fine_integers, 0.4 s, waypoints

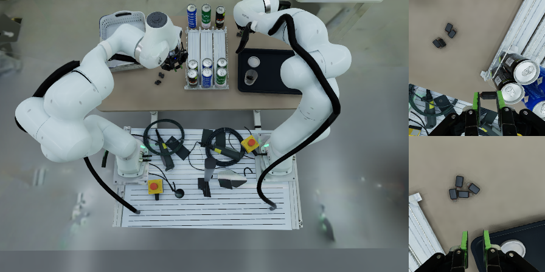R 598 -231 93, 1 0 -100, -33 -95 -1, 21. L 339 127 186, 8 -7 -99, 47 -88 10, 28. Camera -242 6 1151, 24 0 -97, -1 -100 0
59774,-23072,9252,-30933,5192,-96,2146,33891,12684,18611,29572,7413,948,2790

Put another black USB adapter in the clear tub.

66204,-22531,8426,-29972,9308,64,2159,34515,-3375,20462,29455,3701,1549,34
